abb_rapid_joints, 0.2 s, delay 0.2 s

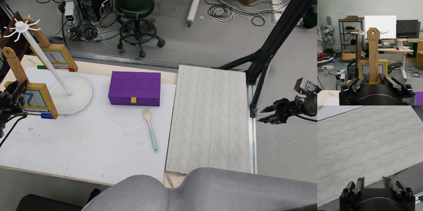R joints 74 41 -133 116 79 -20 -19, 405 -173 131, 15 38 -91, 93 -37 0, 41. L joints -6 44 72 -105 -95 -22 28, 310 653 329, 98 8 -20, 8 -100 0, 22. Camera 6 173 872, 46 7 -88, 15 -99 0
T_ROB_R: MoveAbsJ [74.1,40.9,-133.0,116.0,79.3,-19.8,-19.3], vmax, fine, tool0;
T_ROB_R: g_MoveTo 41.2;
T_ROB_L: MoveAbsJ [-5.6,44.1,72.2,-104.7,-94.9,-21.7,27.7], vmax, fine, tool0;
T_ROB_L: g_MoveTo 22.0;

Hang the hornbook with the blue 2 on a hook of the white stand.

T_ROB_R: g_MoveTo 41.7;
T_ROB_L: MoveAbsJ [-5.6,42.5,71.2,-104.3,-95.0,-21.2,26.3], vmax, fine, tool0;
T_ROB_L: g_MoveTo 0.0;
